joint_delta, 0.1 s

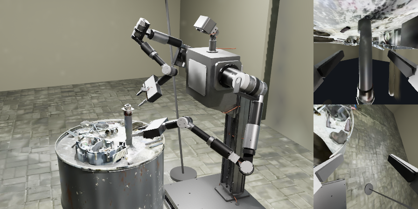R joints 21 99 -18 -109 82 107 111, 380 -207 142, 57 -48 -67, -13 -86 50, 82. L joints 65 66 -48 -116 160 -46 -17, 500 127 81, 72 -60 -34, 64 77 0, 82. Camera 953 1677 824, -32 -88 -34, -94 34 0

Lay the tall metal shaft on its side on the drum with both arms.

R455524529538400493473500
